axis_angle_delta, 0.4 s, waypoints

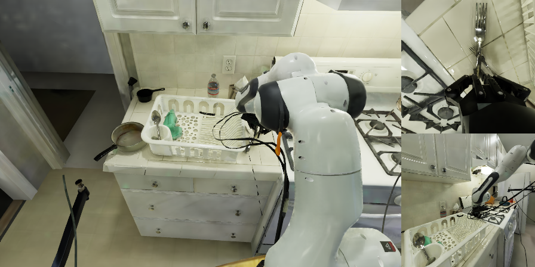R 645 -152 24, 1 -1 -100, 72 70 0, 16. Camera -88 273 837, 69 -14 -71, -19 -98 0

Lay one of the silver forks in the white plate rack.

position: -0.8 0.1 1.8; rotation: 0.34 0.30 0.89 2.3; gripper: 0.0
